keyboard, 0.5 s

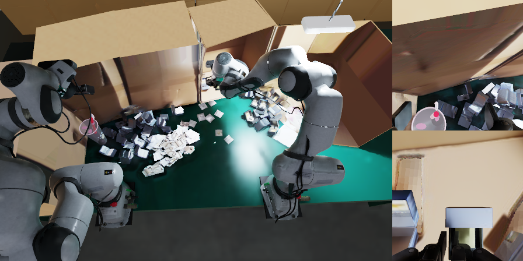R 106 1119 857, -4 96 29, 99 0 14, 12. L -488 762 550, 0 88 47, 100 -4 7, 89. Camera 1156, -1 90 44, 100 1 0

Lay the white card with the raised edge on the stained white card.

R> d2 r13 s6 e1 x1
